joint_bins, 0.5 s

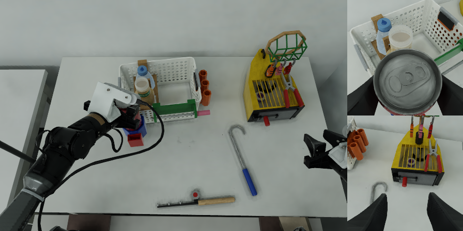R joints -40 45 -42 49 61 -65, 235 -305 267, 80 17 -58, 20 -98 0, 41. L joints -20 70 -52 -12 25 11, 337 164 241, 72 -30 -62, -39 -92 0, 56. Camera 3 14 854, 44 3 -90, 2 -100 -3

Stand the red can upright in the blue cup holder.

128 128 128 128 128 128 122 128 130 132 124 123 132 130
